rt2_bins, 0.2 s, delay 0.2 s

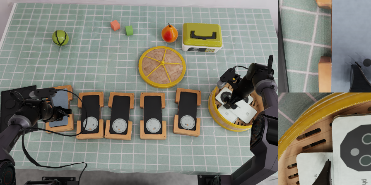R 346 -404 46, 0 0 -100, 70 -72 0, 90. L 278 319 41, 23 4 -97, 13 -99 -1, 21. Camera 9 -4 872, 40 -1 -91, -1 -100 1

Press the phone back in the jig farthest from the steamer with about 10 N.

0 128 128 126 128 128 128 25 127 128 128 128 128 128 203
